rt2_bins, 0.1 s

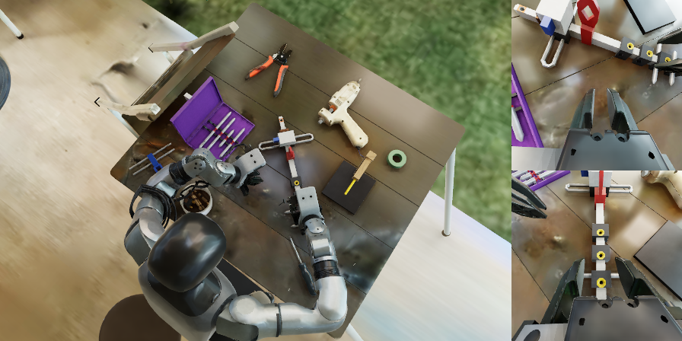R 341 -74 39, 45 54 -71, 76 -65 -2, 44. L 323 62 41, 50 -39 -77, -44 -88 17, 17. Camera 51 -151 1237, 23 19 -96, 61 -79 -1

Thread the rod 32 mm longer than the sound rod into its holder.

0 129 127 129 128 127 127 116 128 136 128 131 125 134 202
